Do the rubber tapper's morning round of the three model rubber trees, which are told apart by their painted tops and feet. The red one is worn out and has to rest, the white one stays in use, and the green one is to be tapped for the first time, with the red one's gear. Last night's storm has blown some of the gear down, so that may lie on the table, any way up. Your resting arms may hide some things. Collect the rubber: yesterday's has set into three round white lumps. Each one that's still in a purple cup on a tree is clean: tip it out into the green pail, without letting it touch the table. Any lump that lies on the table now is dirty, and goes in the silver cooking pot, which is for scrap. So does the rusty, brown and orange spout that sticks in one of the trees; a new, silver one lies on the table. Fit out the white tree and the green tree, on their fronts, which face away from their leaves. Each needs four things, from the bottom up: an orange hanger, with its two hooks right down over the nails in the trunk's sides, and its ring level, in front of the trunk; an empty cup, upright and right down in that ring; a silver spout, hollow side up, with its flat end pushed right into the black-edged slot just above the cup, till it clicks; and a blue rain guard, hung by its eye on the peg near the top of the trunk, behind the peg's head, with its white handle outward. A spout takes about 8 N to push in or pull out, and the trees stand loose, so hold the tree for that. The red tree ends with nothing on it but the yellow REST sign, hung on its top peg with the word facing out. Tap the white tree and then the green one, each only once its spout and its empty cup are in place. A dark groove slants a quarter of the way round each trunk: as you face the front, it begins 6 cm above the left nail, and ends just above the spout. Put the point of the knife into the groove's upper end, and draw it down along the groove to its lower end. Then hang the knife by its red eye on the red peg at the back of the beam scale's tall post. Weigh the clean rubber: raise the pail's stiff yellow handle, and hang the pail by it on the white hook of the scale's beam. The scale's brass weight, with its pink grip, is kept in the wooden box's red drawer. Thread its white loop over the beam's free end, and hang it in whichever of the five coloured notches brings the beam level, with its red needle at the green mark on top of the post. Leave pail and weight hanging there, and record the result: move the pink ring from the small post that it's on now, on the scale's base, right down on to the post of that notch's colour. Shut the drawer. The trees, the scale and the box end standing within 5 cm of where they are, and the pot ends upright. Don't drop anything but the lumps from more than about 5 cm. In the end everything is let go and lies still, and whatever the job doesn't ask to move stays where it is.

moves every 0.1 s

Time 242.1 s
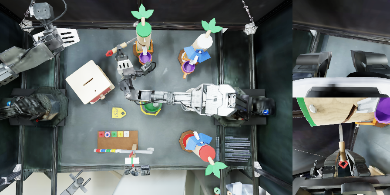C586 R472673318479524595502597476016 L418663329487576564402500481034

R499493498
R499494498
R499494499
R499494499
R499494499
R498494498
R499495498
R499494498
R499495498
R499494499
R498494498
R499495498
R499494499
R499495498
R500493499500499502490
R500489499500498503490
R501490499501498502490
R502494499
R502496499500498501490
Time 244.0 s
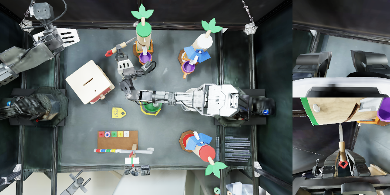C586 R472672318476523594501597476016 L418663329487576564402500481034

R502497498
R502496498500498501490
R502496499500498501490
R503498498500497501490
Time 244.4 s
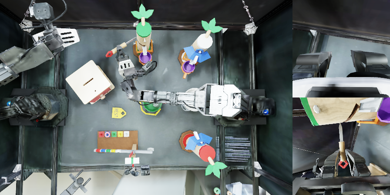C586 R472672317474524594501597476016 L418663329487576564402500481034

R503498498500497502490
R503498497500497501490
R503498497500497501490
R504497497500496501490
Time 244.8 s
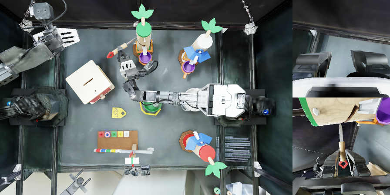C586 R473672316471523593501597476016 L418663329487576564402500481034

R504498497500496501490
R504499497500496501490
R504499497500497501490
R504498497499497501490
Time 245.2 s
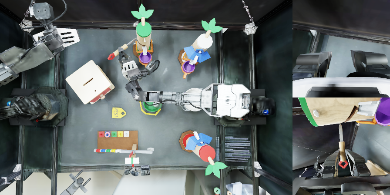C586 R473672315466523591501597476016 L418663329487576564402500481034

R504499497499497501490
R505499497499496501490
R505500497499496501490
R505500498499497501490
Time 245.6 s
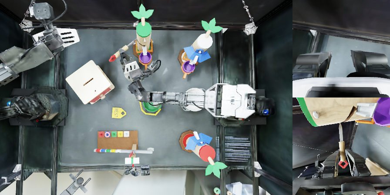C586 R474672313462524589501597474016 L418663329487576564402500481034

R505500498500497501490
R506500498500497500490
R506500499499497500490
R506501498499497500490
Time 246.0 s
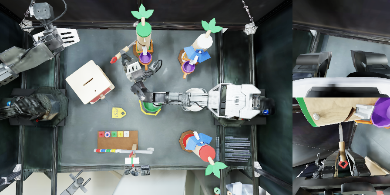C586 R475672312458525587502596474016 L418663329487576564402500481034

R505501498499496501490
R506501499499496501490
R507501500499497501490
R507501500499497500490
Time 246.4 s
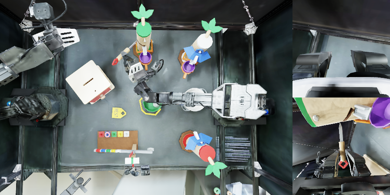C586 R476672310453525585502596473016 L418663329487576564402500481034

R507501501500497500490
R506501500499497501490
R506501500499497500490
R506503501
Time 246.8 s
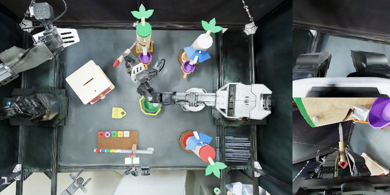C586 R477672309449525582502596472016 L418663329487576564402500481034

R505504501500498500490
R504504502
R504503503
R504502504
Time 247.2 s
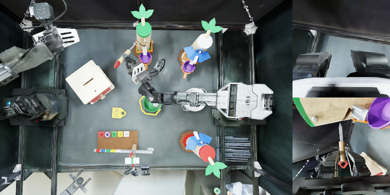C586 R477673308447525581502596472016 L418663329487576564402500481034

R504501504
R504501504
R504502504
R504501503
R504501504
R504501504
R504502504
R504502504
R504501504
R503502502
R502501501
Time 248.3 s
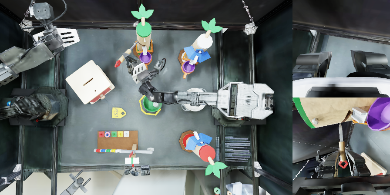C586 R478673309448525581503596472016 L418663329487576564402500481034

hold
hold
R497503498500502500490
R492506495
R486504488
